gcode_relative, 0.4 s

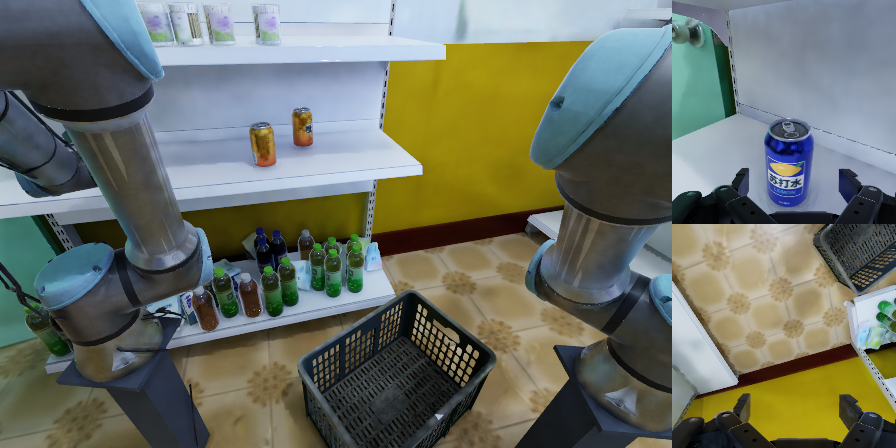R 375 -547 929, 49 0 -87, 1 100 1, 88. L 394 703 818, 53 75 -39, 82 -58 0, 88. Camera -347 15 1086, 82 7 -57, 9 -100 0

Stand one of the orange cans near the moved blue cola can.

T2 G91 G1 X30.4 Y-117.2 Z-3.1 A-1.0 B0.6 C-16.1 S87.6
